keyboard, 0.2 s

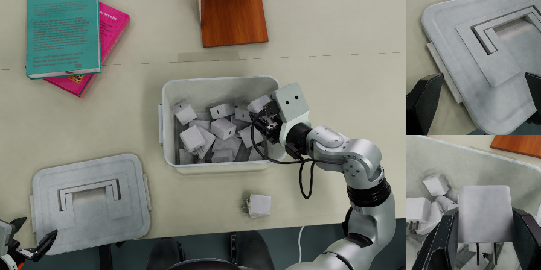R 116 751 266, -48 59 65, 85 14 50, 41. L -346 874 49, 40 61 69, 92 -22 -33, 78. Camera 918, 0 96 28, 100 0 0

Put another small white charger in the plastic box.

R> a21 f12 s2 k1 q2 l1 x14
